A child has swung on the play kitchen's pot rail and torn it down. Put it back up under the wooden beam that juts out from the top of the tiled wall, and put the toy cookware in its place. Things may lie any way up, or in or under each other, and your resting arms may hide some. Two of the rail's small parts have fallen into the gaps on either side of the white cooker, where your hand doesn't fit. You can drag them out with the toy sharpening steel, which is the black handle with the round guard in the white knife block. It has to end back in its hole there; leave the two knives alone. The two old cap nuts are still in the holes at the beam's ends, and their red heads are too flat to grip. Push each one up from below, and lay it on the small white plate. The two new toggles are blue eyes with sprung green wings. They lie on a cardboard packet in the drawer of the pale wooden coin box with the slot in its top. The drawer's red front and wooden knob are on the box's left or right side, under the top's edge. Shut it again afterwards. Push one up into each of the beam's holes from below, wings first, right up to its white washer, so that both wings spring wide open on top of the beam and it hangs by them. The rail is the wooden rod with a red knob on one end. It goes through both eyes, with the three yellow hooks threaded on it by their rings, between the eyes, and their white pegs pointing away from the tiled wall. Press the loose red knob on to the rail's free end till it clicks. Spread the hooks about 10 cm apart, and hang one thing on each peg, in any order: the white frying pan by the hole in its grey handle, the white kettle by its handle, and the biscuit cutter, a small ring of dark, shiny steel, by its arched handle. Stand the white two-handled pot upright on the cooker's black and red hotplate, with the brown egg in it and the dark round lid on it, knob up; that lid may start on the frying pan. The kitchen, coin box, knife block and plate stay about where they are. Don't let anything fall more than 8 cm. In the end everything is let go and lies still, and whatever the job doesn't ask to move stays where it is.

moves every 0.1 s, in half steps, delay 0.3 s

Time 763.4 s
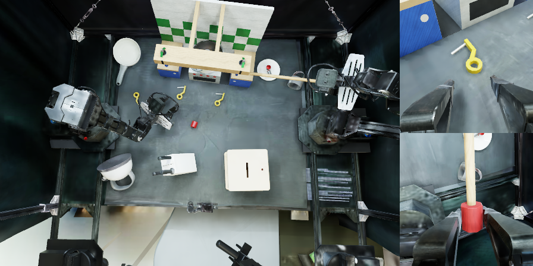C580 R598692325483591537511464593023 L469752330557542570577501437041

R491496500
R492498498
R494496499
R492498498
R492498498
R493496501
R492496498
R492496498
R492496498
R492498498
R494496499
R491498500
R506500497
R521500495499500502490
R531500494
R535502494
R523502495
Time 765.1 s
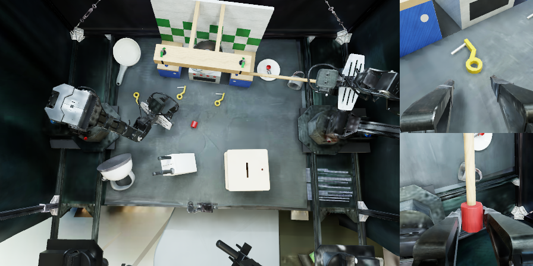C580 R598691324482591537511464593023 L469752330557542570577501437041

R511502497
R505500496
R502500496
R502502496
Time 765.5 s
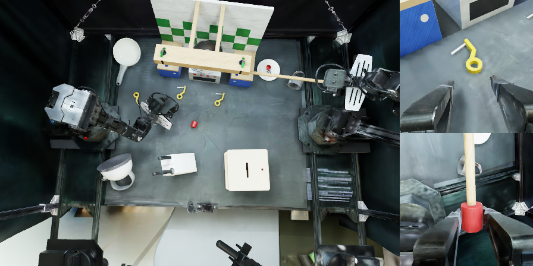C580 R603691324482591537512464593023 L469752330557542570577501437041

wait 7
R492494498
R488488498
R483488498
R480486498
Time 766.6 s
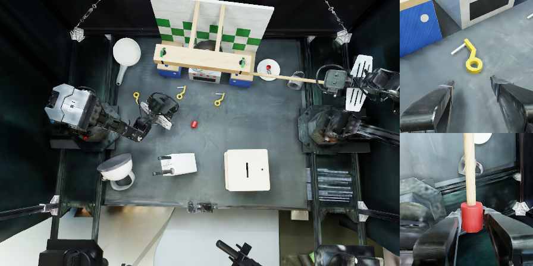C580 R603692323482591537512465593023 L469752330557542570577501437041

R486486501
R490488501
R491490504503500504490
R485490506
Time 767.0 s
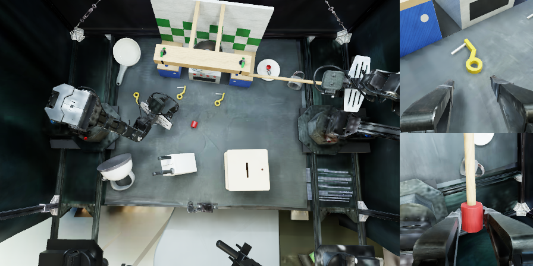C580 R601691323483592536511465593023 L469752330557542570577501437041

R484490505
R482492504
R482490504
R482490504
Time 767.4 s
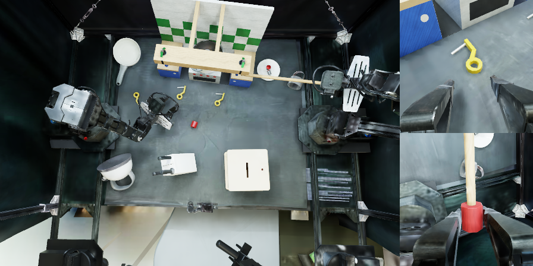C580 R600691323482591537510465593023 L469752330557542570577501437041

R479490505
R475490504
R479490505
R482488504
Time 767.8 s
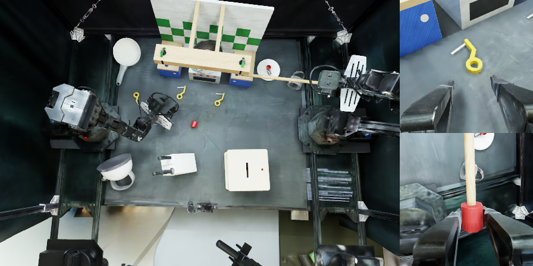C580 R598691323482591537510465593023 L469752330557542570577501437041

R485494503
R487496502500502504490
R487496502
R486496501
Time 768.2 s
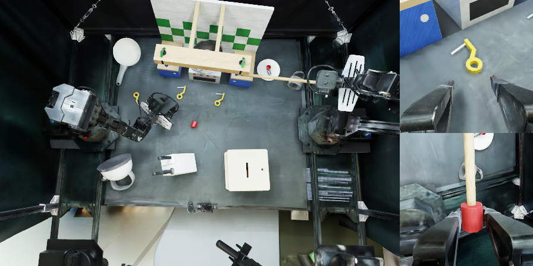C580 R598691323483591537510464593023 L469752330557542570577501437041

R486496504
R487496502
R487496502
R486496504
R486496504
R487496502
R487496502
R486496504
R486496504
R486496504
R486496504
R486496504
R486496504
R500496500501500503490
R516498500
R526496498
R533500498
R522500498
R509500500
hold
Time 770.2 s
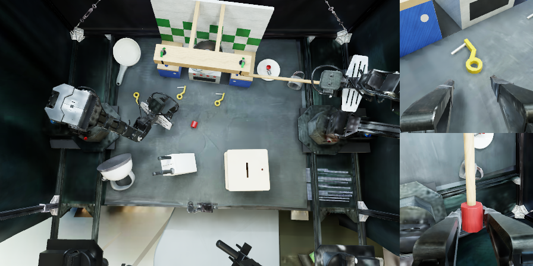C580 R600691323482591537510464593023 L469752330557542570577501437042

hold
hold
hold
hold
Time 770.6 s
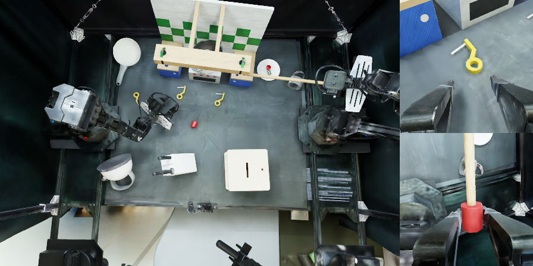C580 R602691323482591537511465593023 L469752330557542570577501437042

hold
R493496505
R485494507
R485494507
R488494505
R489492503
R486490501503500504490
R483490502
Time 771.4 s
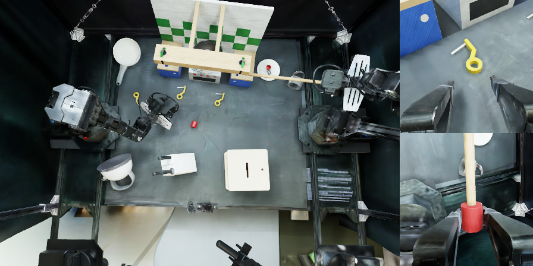C580 R601691323483591537511465593023 L469752330557542570577501437042

R481490501
R482492504
R482492504
R477490504
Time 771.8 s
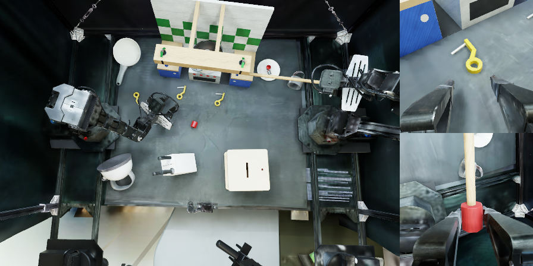C580 R599691323483591537511464593023 L469752330557542570577501437042

R473490504
R480488503
R485490503
R490494501
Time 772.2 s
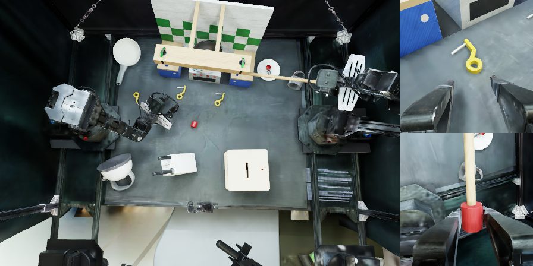C580 R598691324483591537511464593023 L469752330557542570577501437042

R496498500499500502490
R496498500
R496498500
R496498500
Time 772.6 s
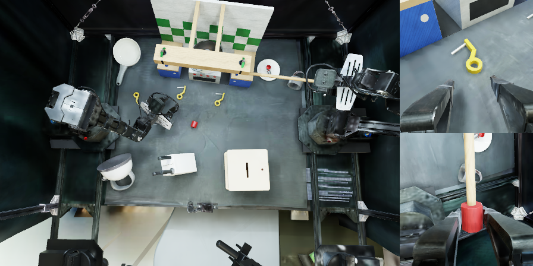C580 R596691324483591537511464593023 L469752330557542570577501437042

R497498501
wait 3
R497496501
hold
R497498501
hold
R463496505
R429492509500498504490
R407492511
R403492511
R403492511
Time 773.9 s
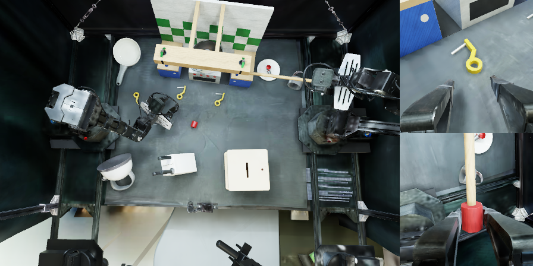C580 R593691325483591537511465593023 L469752330557542570577501437042

R402490513503500506490
R406490510503500506490
R408490509502498505490
R425488507501498507490
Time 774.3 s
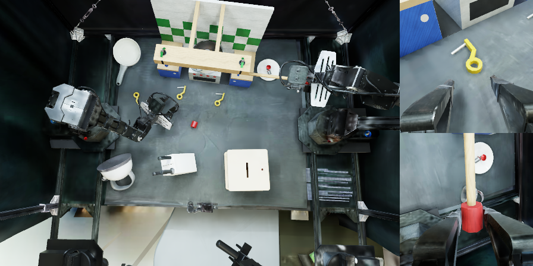C580 R577692327483592536511465593023 L469752330557542570577501437042

R440486506501500507490
R468490501
R487494495501500503490
R496492495
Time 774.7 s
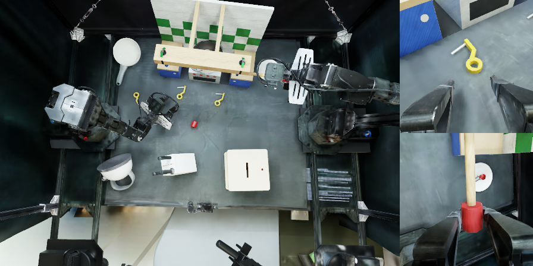C580 R563693329482591537511465593023 L469752330557542570577501437042

R497490496
R499490497
R500488496
R498490495
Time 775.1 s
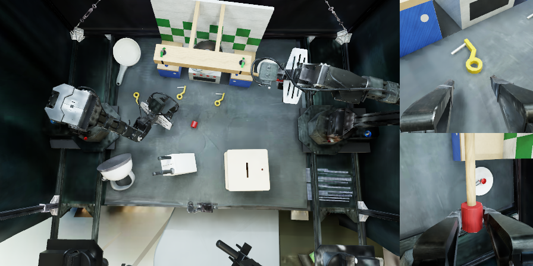C580 R560693330482591537512465593023 L469752330557542570577501437042

R498490495
R497490496
R498490495
R499488497
R499490497
R499490497
R498490495
R498490495
R499490497 L521502516499500497500
R497490496 L541506529498500495500
R498490495 L545514538
R497490496 L539520537
R499490497 L531520526
R497490496 L523518520503500499500
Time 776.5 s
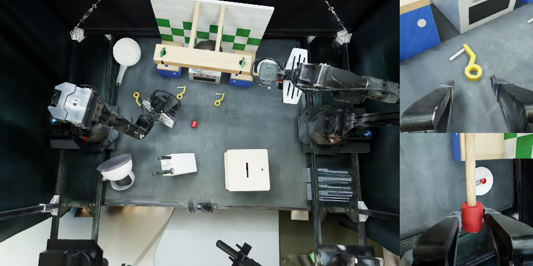C580 R560693330482591537512465593023 L472753333558542570577499437042

R499488497 L518512510
R500488496 L511506504
R500488496 L507502499501500498460
R497490496 L503504499500500500460
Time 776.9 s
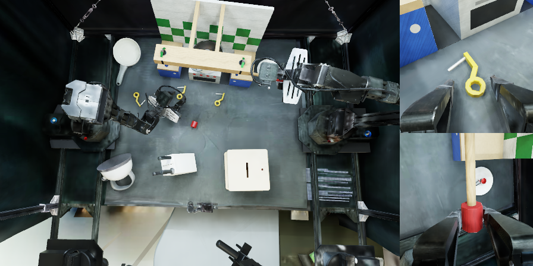C580 R560693330482591537512465593023 L476756338557541571578499437042

R497490496 L504504497498502499473
R499488497 L504504497500502500478
R499490497 L503504499500500500478
R500490496 L500504500499500502478
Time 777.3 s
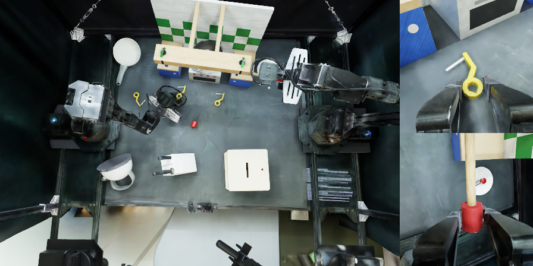C580 R560693330482591537512465593023 L476756338558541571578499437023

R497490496 L500504500
R499490497
R499488497
R497488496
R499488497
R499488497
R497488496
R497488496
R499488497
R500490496
R499492497
R499492497
R499492497
R499492497 L501466498
R499492497 L502428496499500497490
R499492497 L508398498496496475490
R499492497 L512390500492492457490
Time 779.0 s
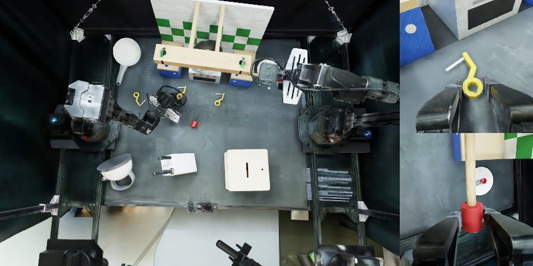C580 R560693330482591537511465593023 L476756338558542570577500436023

R499492497 L511404501492490448490
R499492497 L512410502490490442490
R500494500 L513416500490492442490
R500494500 L512416500490492442490
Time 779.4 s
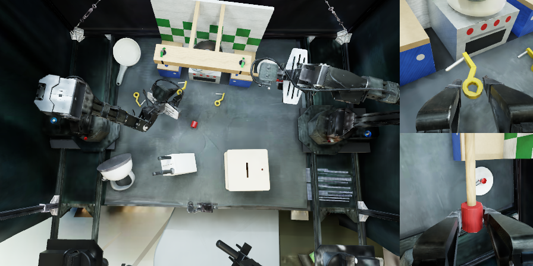C580 R560693329482591537511465593023 L478740338561535571578485440023

R500492500 L514412499490494440490
R500494500 L517408498491496438490
R500492500 L513410500490496440490
R500494500 L511410504490496440490
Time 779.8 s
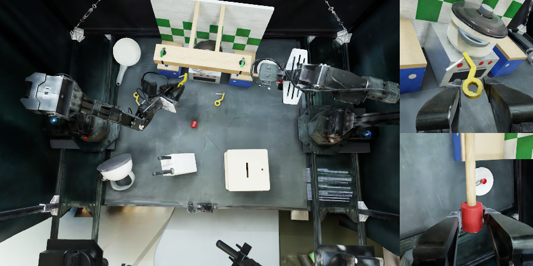C580 R560693329482591537511465593023 L480726340565518574571452449023

R500494500 L511408504491496438490
R500494500 L511408504491496438490
R500494500 L507406504491498438490
R500494500 L504406505491498438490
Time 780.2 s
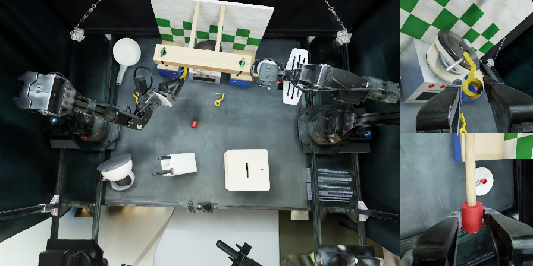C580 R560693329482591537511465593023 L481713341566501575551426456023

R500496500 L501410507490498440490
L497414510490498442490
L506430506494498453490
L517444502496500461490
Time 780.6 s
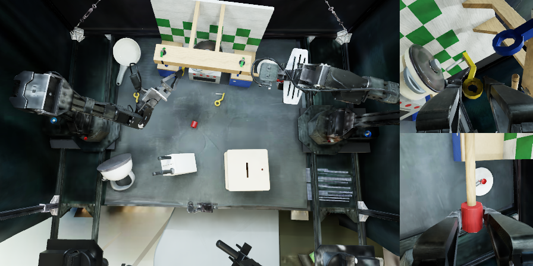C580 R560692329482591537511465593023 L481697342560482578517408466023

L533466493498502478490
L546484486500502491490
L532492488
L515494493
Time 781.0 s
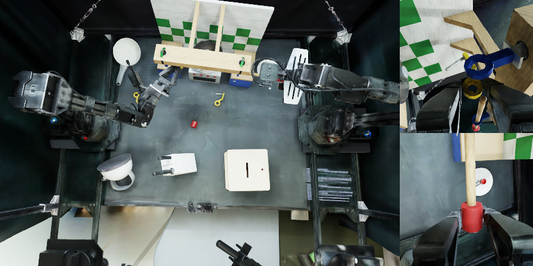C580 R560692329482591537512465593023 L482689344555473579497405470023

L506494494
L507494492
L506492494
L507492492
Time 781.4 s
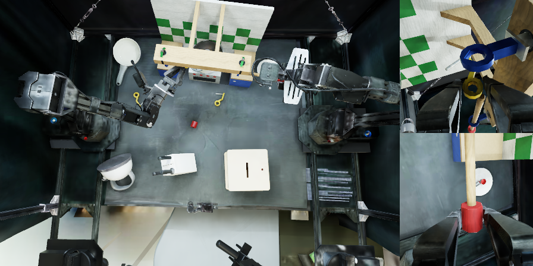C580 R560692329481591537512465593023 L486688343554473580495404471023

L507492492
L507492492
L506492494
L507492492
L506492494
L507492492
L507492492
L507492492
L506494494
L510482485
L515472481502502501490
L518470480501502503490
L520472479
L512480486500500500490
L504490493
L501494494
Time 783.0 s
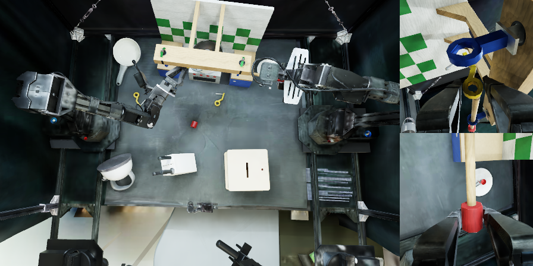C580 R560692329481591537512465593023 L487686342554474580497404470023

L504492493
L504492493
L503492495
L502492492
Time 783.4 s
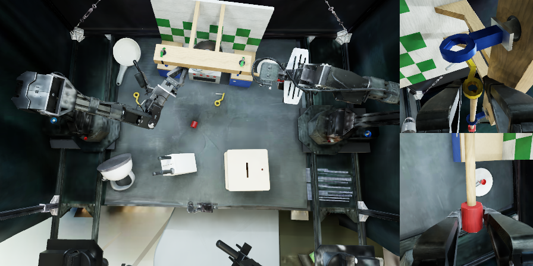C580 R560692329481591537512465593023 L488686342554475580498404471023

L504492493
L502492492
L502492492
L502492492
L504492493
L503492495
L501490494
L501492494
L505490491503502499490
L508488490
L509488491
L512488491
L516492488
L518494487
L523494487
L527494488
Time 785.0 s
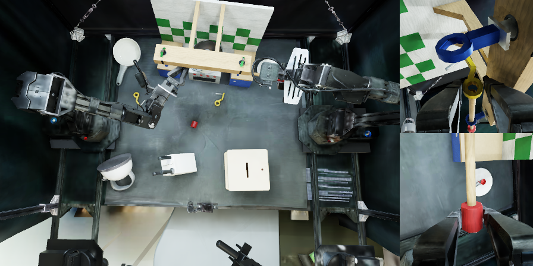C580 R560692329481591537512465593023 L489685342554474580499404470023

L520494488
L512496491
L509494491
L509496491
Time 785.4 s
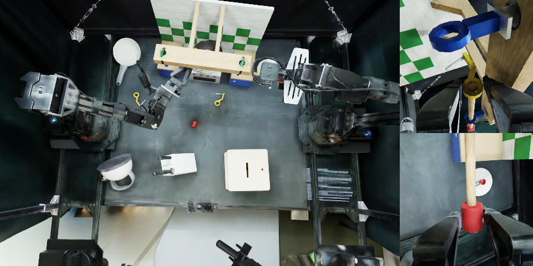C580 R560692329481591537512465593023 L491685341554474580498404470023

L508496493
L508496493
L508496490
L508494490
L507496492
L506494494
L506496494
L504496493
